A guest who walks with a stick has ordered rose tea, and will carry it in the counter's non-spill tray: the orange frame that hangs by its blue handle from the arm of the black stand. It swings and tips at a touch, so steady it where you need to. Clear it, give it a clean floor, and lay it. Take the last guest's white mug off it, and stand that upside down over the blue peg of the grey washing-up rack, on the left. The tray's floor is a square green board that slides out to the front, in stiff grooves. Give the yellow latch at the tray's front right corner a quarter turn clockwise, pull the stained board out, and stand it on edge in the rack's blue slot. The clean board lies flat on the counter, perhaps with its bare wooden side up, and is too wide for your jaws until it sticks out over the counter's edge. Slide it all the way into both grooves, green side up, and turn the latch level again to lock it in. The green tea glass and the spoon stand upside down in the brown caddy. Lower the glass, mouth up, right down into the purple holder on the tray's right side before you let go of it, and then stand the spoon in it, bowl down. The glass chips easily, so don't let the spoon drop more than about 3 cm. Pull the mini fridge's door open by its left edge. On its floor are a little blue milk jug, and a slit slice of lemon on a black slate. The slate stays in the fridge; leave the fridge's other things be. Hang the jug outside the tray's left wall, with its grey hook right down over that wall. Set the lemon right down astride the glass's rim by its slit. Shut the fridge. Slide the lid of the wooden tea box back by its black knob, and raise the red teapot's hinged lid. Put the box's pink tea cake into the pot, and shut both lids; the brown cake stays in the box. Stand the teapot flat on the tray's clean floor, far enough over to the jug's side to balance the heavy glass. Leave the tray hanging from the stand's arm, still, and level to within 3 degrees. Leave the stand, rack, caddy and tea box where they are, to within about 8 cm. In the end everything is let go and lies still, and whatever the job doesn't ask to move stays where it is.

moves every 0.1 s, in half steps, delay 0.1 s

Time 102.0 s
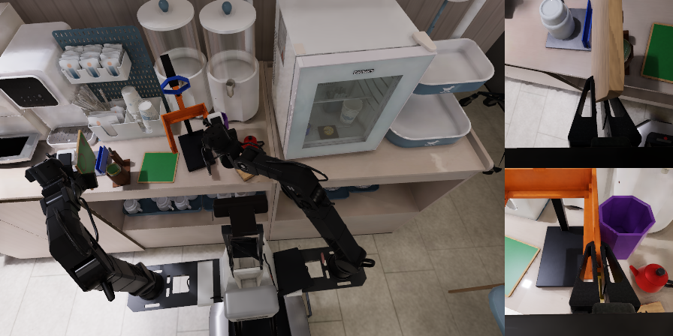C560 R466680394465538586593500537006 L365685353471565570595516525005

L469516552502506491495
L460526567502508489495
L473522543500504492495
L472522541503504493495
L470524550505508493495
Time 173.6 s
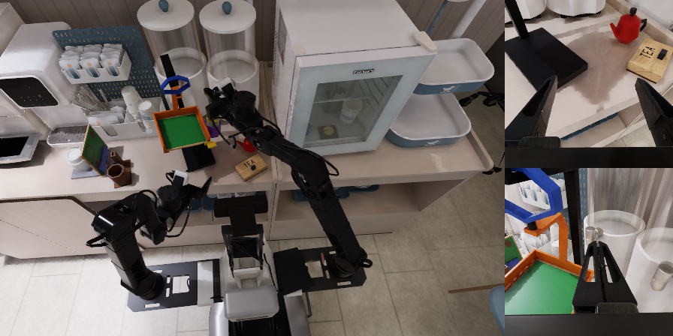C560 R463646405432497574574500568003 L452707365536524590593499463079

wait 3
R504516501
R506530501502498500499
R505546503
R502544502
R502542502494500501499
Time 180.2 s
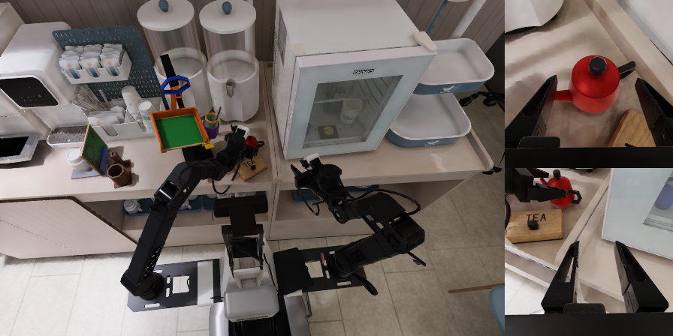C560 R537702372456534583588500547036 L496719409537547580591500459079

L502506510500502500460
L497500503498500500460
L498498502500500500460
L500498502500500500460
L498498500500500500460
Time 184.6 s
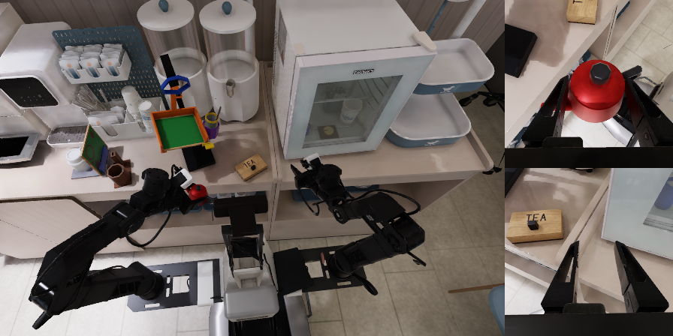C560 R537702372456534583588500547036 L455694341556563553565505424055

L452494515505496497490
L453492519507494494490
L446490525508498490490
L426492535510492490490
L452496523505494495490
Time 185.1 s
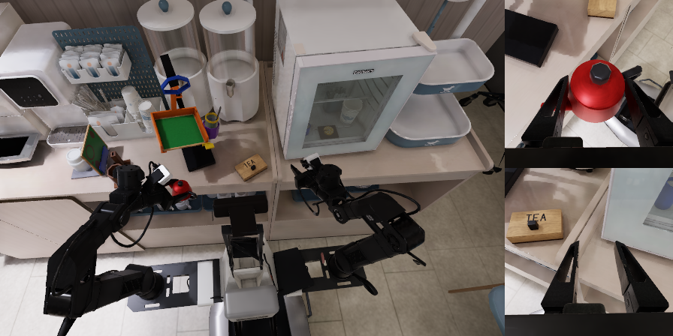C560 R537702372456534583588500547036 L441694346559559555566504425055

L458500530505494495490
L456500541508496492490
L439502557508490492490
L463500537505494495490
L469500542507494496490
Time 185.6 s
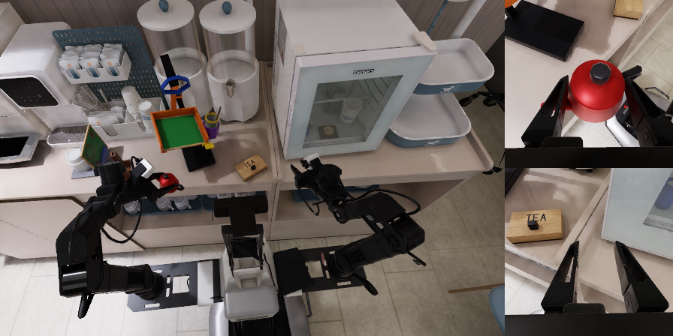C560 R537702372456534583588500547036 L429696354559554560571502429055

L467504553509494496490
L455512566507490496490
L472508541503496497490
L476508540505496497490
L473512551505494497490
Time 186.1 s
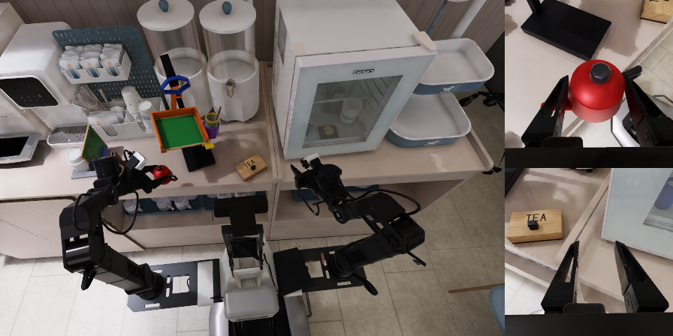C560 R537702372456534583588500547036 L421700364557551564574502433055

L463524564503492497490
L477514542
L476516540504496499490
L472520547506494499490
L465530555505492497490
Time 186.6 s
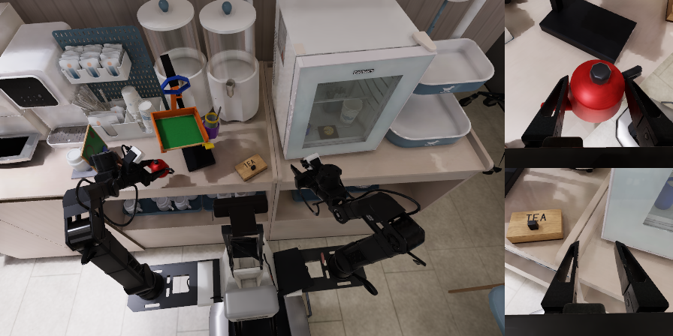C560 R537702372456534583588500547036 L414706374554550568578501437055

L477522536503494497490
L482512529
L483508526506498501490
L481512527504496499490
L486510522
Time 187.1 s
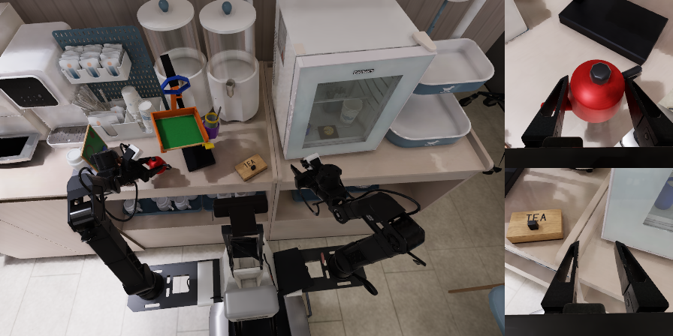C560 R537702372456534583588500547036 L409713381552549570581499441055

L488504521
L490500519506498501490
L491498516
L493498514
L492502512502498500490
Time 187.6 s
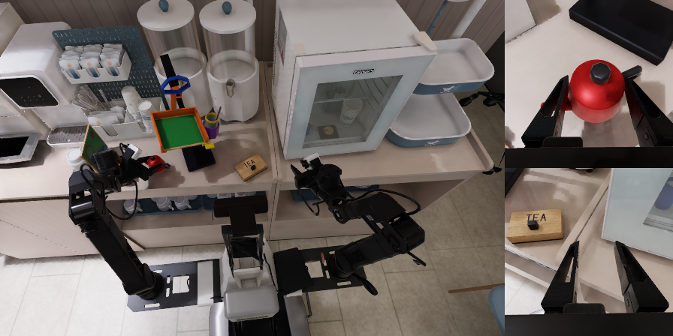C560 R537702372456534583588500547036 L406717385550549571582499443055

L493500514
L497494513
L498490511
L500486508
L499486506
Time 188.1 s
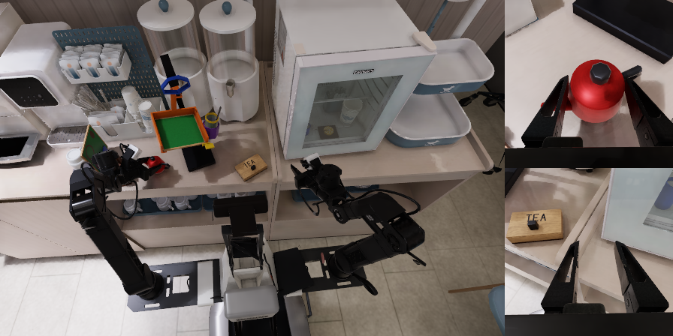C560 R537702372456534583588500547036 L405719386550549571583498444055

L501486506
L501488506
L501488506
L501490504
L500494502
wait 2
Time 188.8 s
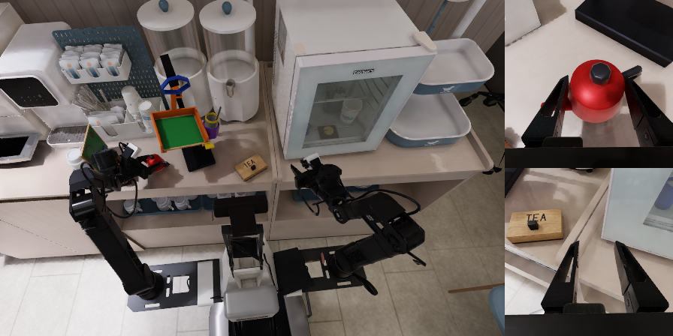C560 R537702372456534583588500547036 L405717387550548572583500444055

hold
R474512502500496500500 L502504500
R448526504500494500500 L503510497
R443534503498494500500 L505514497
R441538501498492498500 L507518494498502498490
R435536503500492500500 L507520496
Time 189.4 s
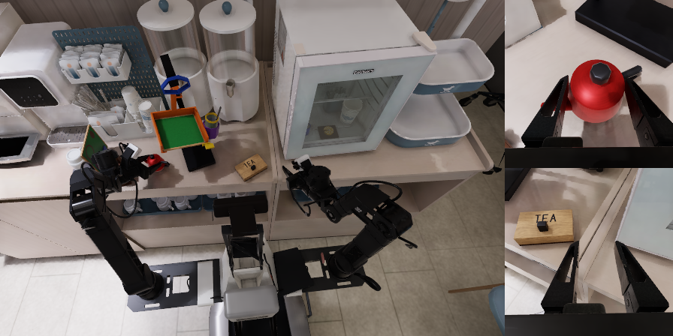C560 R529706373454534582587499549036 L405717387550547573582501443055

R441532503498494500500 L505520497
R441534503498494498500 L505520495498502498490
R435530504500494500500 L505520495
R439530504500492500500 L505518495
R439532504498492500500 L503514497
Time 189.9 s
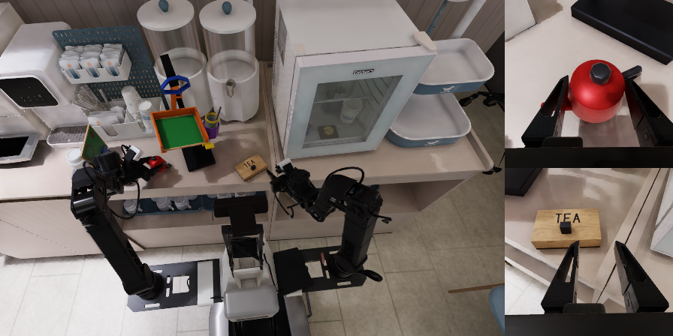C560 R515713374450534579584499554036 L406720386551547572582500442055

R436532506500494500500 L503510497
R440528506 L502510498
R466518502 L501510496498500498517
R488504501 L501510496496500499517
L501510496496500499515
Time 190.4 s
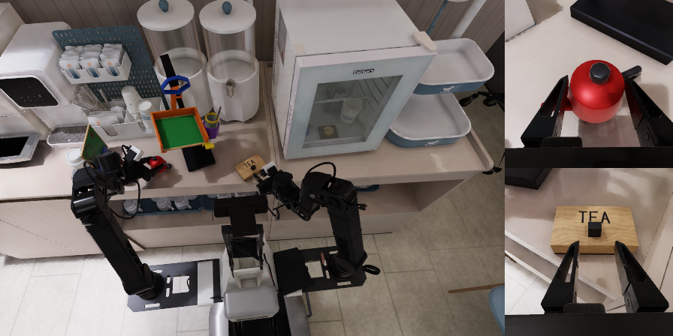C560 R504720374447535577582499557036 L406720387551546573581501442063

L499510496
L500508498
L500508498
L500506498
L500506498
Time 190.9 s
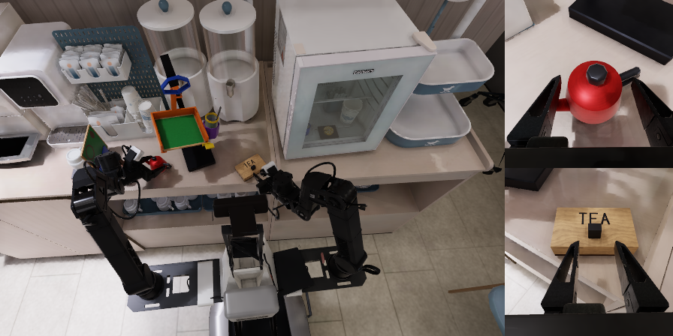C560 R504719375447535577582499557036 L406720386552546572581500442071

hold
L486484485
L477468470
L472460467
L476460475
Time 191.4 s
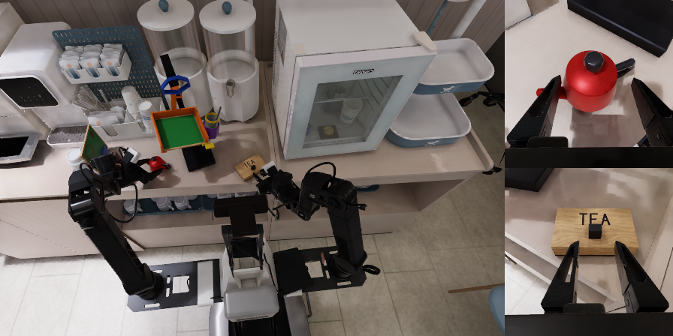C560 R504719375447535577582499557036 L404719382552548571581498442071

L483466479
L490476490
L497478495506486490500
L501476494508474482500
L506482488510468481460
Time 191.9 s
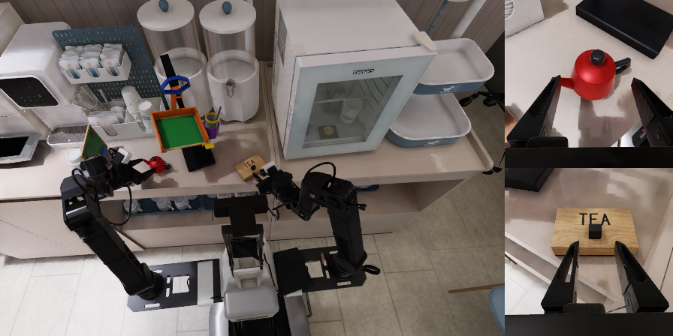C560 R504719375447535577582499557036 L401713380549544575585495448071

L510488491510468481460
L515492493508470480466
L515492493508472480485
L513492493508472482495
L515492493508472480500
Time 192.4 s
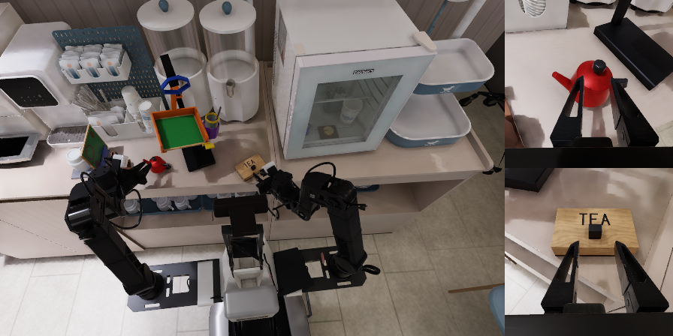C560 R503719375447535577582499557036 L401710379530532590595481475025

L515494493506474482500
L513496495505478485500
L511496495504488489500
L509498496503494493500
L505496497
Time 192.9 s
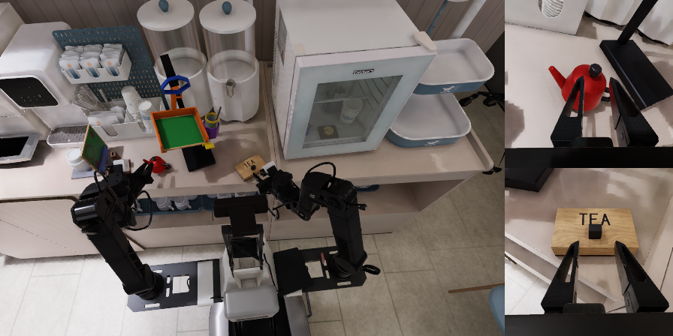C560 R503719375447535577582499557036 L403710378516525595595468493024

L506498499502498498500
L504496499
L506496499
L503496497
L503496497
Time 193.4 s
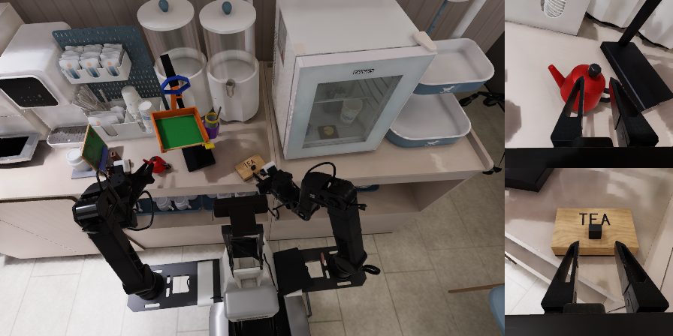C560 R503719375447535577582499557036 L403710378514525596594467495024

hold
hold
hold
R491508514 L501502514502502500500
R480516531 L502508528500504502500
R474522541 L504514536500506500500
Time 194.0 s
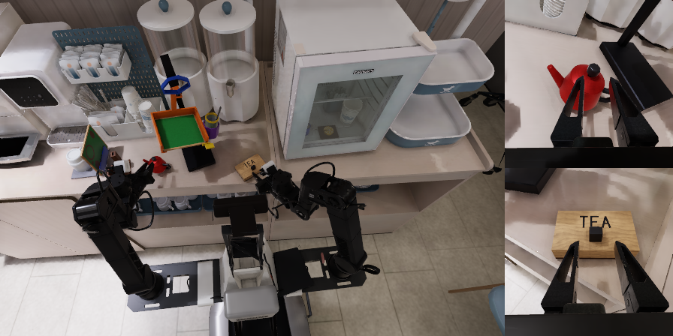C560 R502719376447534578582499557036 L403710379514524596594467494024

R475522543 L505512538
R485514526498502500464 L503512538500506500500
R494508512498502500464 L503512538500506502500
R500504502500500500477 L509506523
R502502500500500500486 L518502506
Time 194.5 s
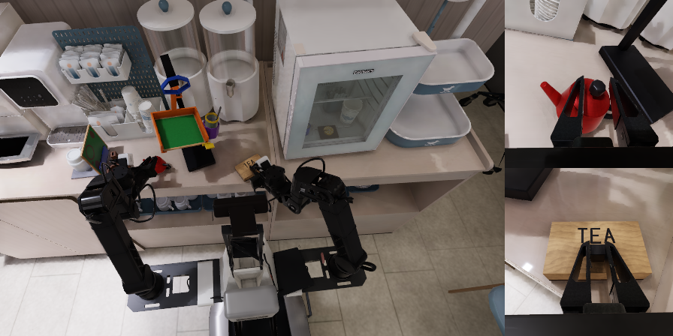C560 R498722382447534578583500556016 L404712387518524595594466490024

R491502516500500498485 L522488499
R480500531500500500485 L522478497
R475502543 L528472496
R475502543 L529476493
R473500543 L531482493
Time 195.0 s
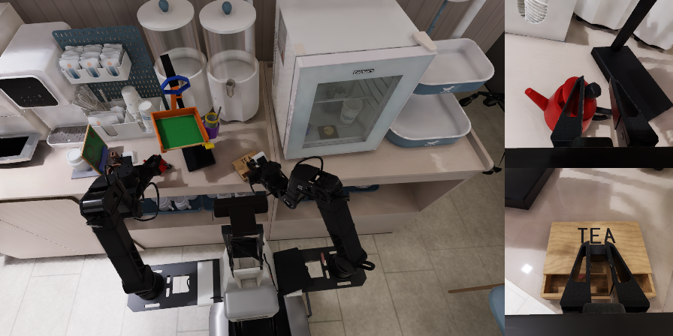C560 R495722388448534578583500556016 L409710387518525595594467491024

R473500543 L534484494
R484500528500498500523 L536490494
R494500512500498500523 L535500492
R500502502500500498519 L535508490
L535512490
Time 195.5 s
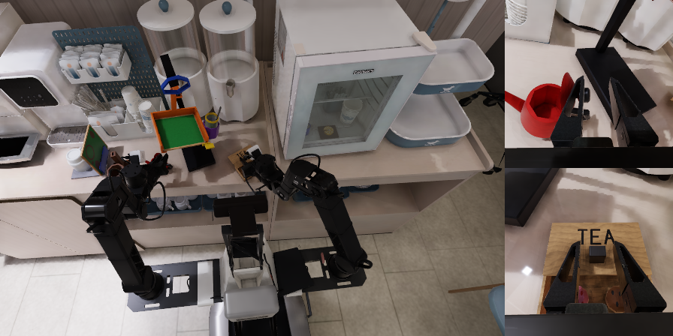C560 R490722394447534578583500556035 L417707386519523596594468490024

R514478489 L521510493
R527452475 L510508498
R531440472 L500506500
R546454477 L495500489
R565476481498502498500 L492496475
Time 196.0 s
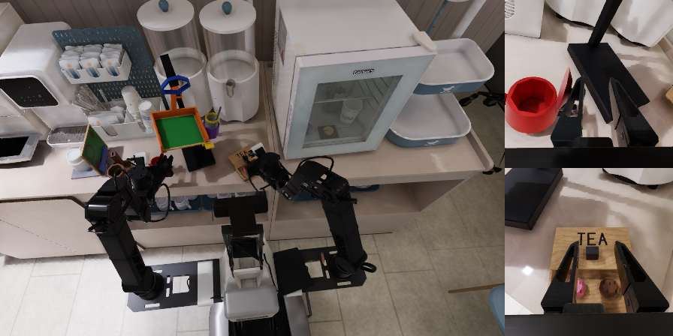C560 R495714390447533578583500556037 L421707384519523595594467489024

R572490484 L493494471
R570486484 L493490471
R572484484500502498500 L493490469
R573484485 L491490471
R572484484498504498500 L494496483
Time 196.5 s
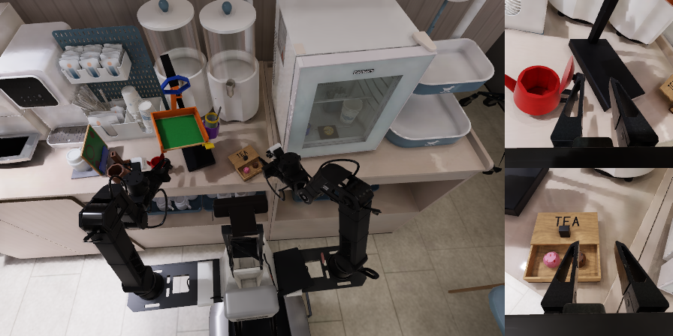C560 R510710386448535578583500555037 L419705378519524595594467489024

R570486484 L497498495
R566486485
R545492492
R537496492
R533496492498502498500
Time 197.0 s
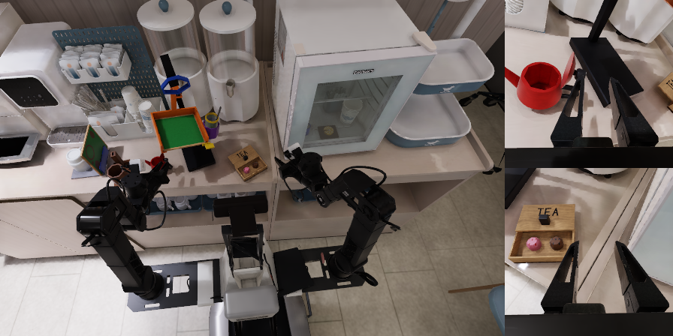C560 R524707384449536579584500554037 L419705376519524595594467490024

R535494492
R527494494
R523496495
R517500494
R515500494
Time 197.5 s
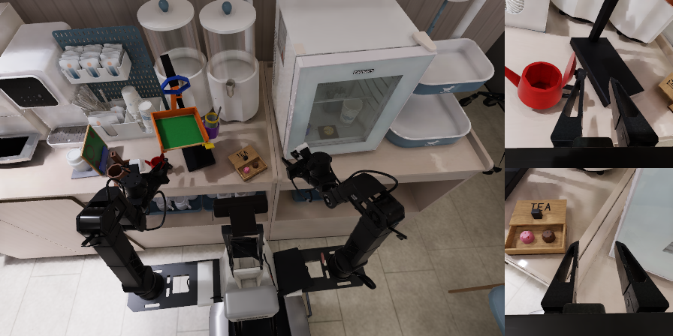C560 R530705382450536579585500553037 L419705376519524595594467490024

R515500494
R518498496
R514498497
R510500498
R507502496
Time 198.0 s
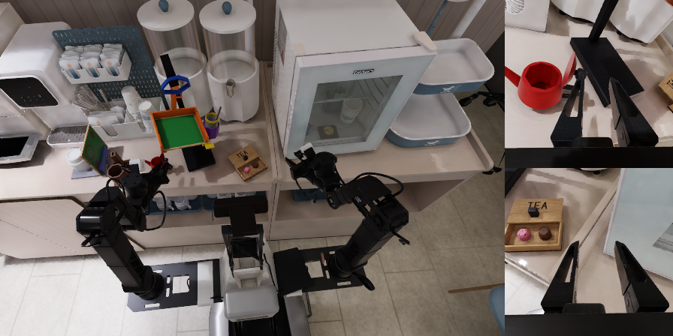C560 R533704382450536579585500553037 L419705376519524595594467490024

R505502497
R503502497
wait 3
L527514494491502498509
L553528488480502494509
L568532484478504495505
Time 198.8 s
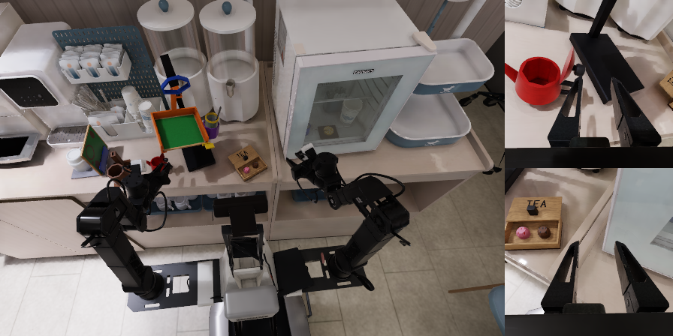C560 R534705381451537579585500553037 L421708375519529594594466492030

L568526482481506498500
L568526476481506498500
L566524475482504500500
L568524476480506503500
L573522479481506504500
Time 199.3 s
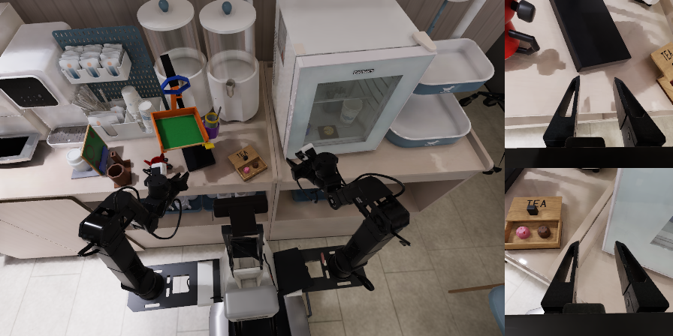C560 R534705381451537579585500553037 L436715370521545587593463496032

L570520482481506504500
L575518487481506506500
L576516493481504506500
L577514497483506506500
L578514499484506510500
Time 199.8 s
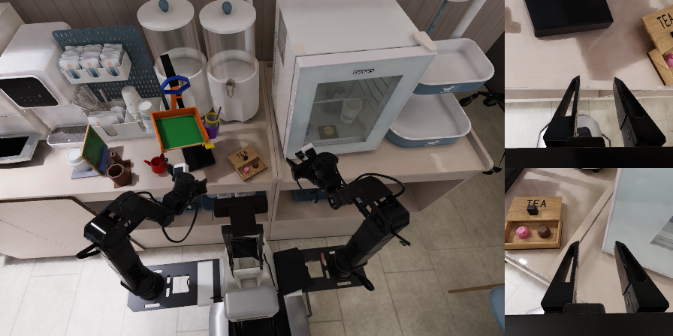C560 R534705381451537579585500553037 L453721366521561577594467500032

L580510500484504512500
L580504502486506511500
L580500508487506513500
L579496513487506515500
L578494517489506515500
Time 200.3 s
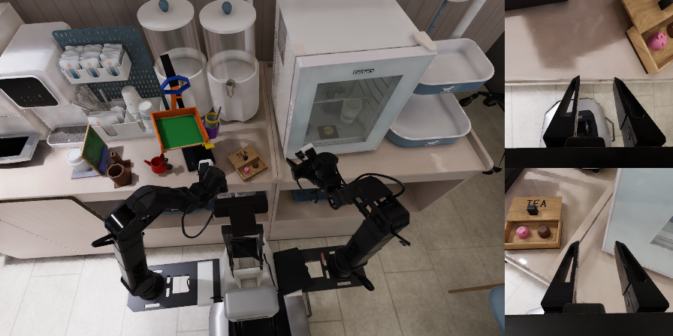C560 R534705381451537579585500553037 L470723366516573566597478501032

L573492524491506516500
L568492530491504516500
L560492527493504514500
L549492524494504510500
L539492520496504509500
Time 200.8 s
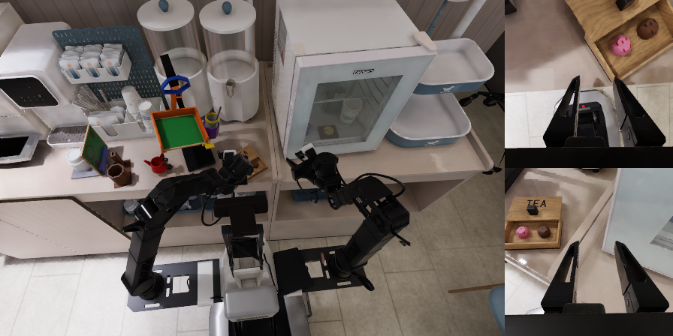C560 R534705381451537579585500553037 L484722371508580559600491499032

L532494515496504511500
L527498510496504511500
L525498509498504509500
L520498508497502507500
L513500505
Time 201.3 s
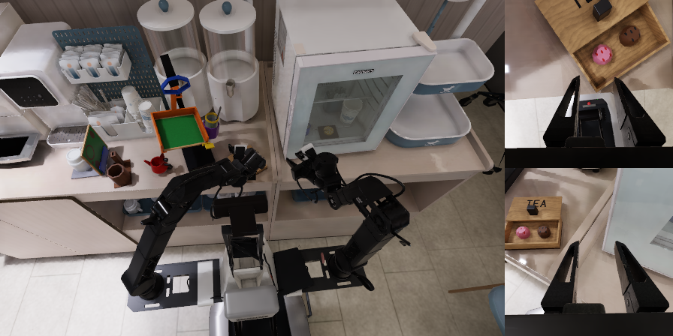C560 R534705381451537579585500553037 L490720374503583556600499497032

L513500505499502504500
L515500505497502507500
L515500505499502504500
L513502503498502502500
L509502502
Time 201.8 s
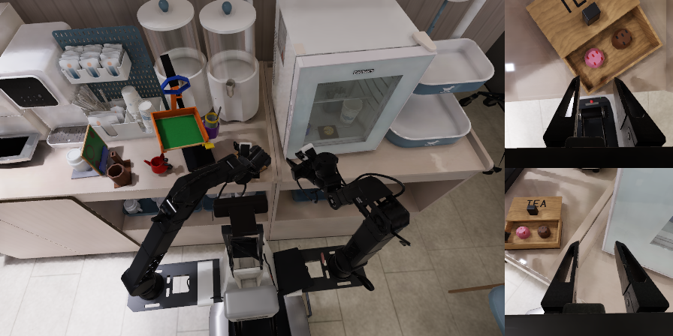C560 R534705381451537579585500553037 L492720375500584554600502496032

L507502503
L504502501
L504502499
L504504499
L504504499
